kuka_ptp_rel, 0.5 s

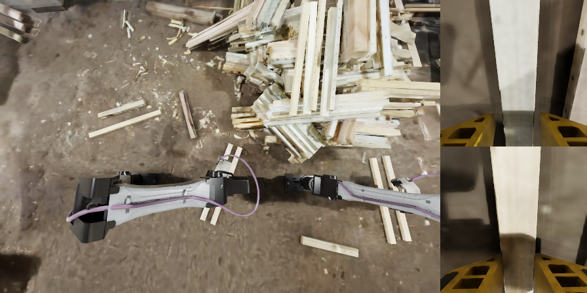R joints -100 111 73 -53 0 -103, -61 -739 16, 0 1 -100, 5 -100 -1, 23. L joints -89 119 87 -58 0 -68, 10 17 23, -1 2 -100, -35 -94 -2, 33. Camera 72 1 606, 16 1 -99, 1 -100 -1

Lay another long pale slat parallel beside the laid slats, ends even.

R: PTP_REL {A1 1.05, A2 -5.23, A3 5.42, A4 -10.62, A5 -0.01, A6 1.00}
R: GRIP(10.2)
L: PTP_REL {A1 0.79, A2 -4.52, A3 5.32, A4 -9.81, A5 -0.01, A6 0.78}
L: GRIP(32.6)
